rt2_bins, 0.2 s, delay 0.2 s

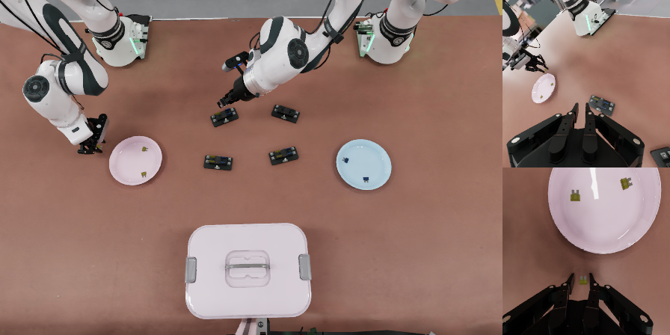R 408 -549 12, 1 0 -100, 99 -13 1, 35. L 316 -89 148, -11 -61 -79, -70 61 -37, 18. Camera 869 28 1034, -35 -3 -94, -1 100 -2

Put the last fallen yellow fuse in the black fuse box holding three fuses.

0 128 128 128 128 128 128 155 128 128 128 128 128 128 202
